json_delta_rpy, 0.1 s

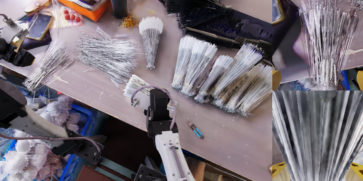R 313 -28 51, 53 20 -82, 84 -3 54, 60. L 243 521 146, 30 -11 -95, -19 -98 6, 93. Camera 150 -2 784, 21 8 -97, 42 -91 1

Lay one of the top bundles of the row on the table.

{"right": {"position": {"x": 0.3, "y": 0.2, "z": -1.9}, "grip": 0.21}, "left": {"grip": 1.00}}
